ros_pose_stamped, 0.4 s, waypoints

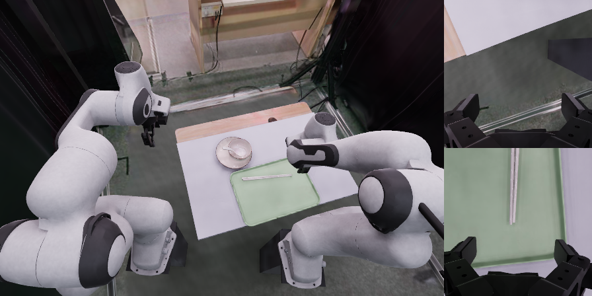R 339 -293 142, -1 0 -100, 98 20 -1, 82. L 319 312 318, -4 -2 -100, -100 -2 4, 85. Camera -183 33 1122, 50 2 -86, 7 -100 2
right_pose: {position: {x: 0.3393, y: -0.2929, z: 0.1418}, orientation: {x: -0.634, y: -0.773, z: 0.002, w: 0.004}}
right_gripper: {position: 0.0816}
left_pose: {position: {x: 0.3186, y: 0.3123, z: 0.3183}, orientation: {x: 0.713, y: -0.701, z: -0.005, w: 0.021}}
left_gripper: {position: 0.0849}

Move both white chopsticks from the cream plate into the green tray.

right_pose: {position: {x: 0.3288, y: -0.2973, z: 0.1619}, orientation: {x: -0.641, y: -0.767, z: 0.000, w: 0.000}}
right_gripper: {position: 0.0848}
